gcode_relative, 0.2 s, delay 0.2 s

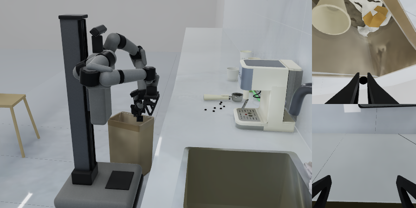R 308 -190 -15, 0 -1 -100, 3 100 -1, 89. L 119 389 -286, -35 48 -81, -91 -39 16, 10. Camera 484 -1691 573, -9 93 -34, 99 10 0

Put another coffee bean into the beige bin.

T2 G91 G1 X0.6 Y0.3 Z0.5 A0.0 B0.0 C0.0 S0.0
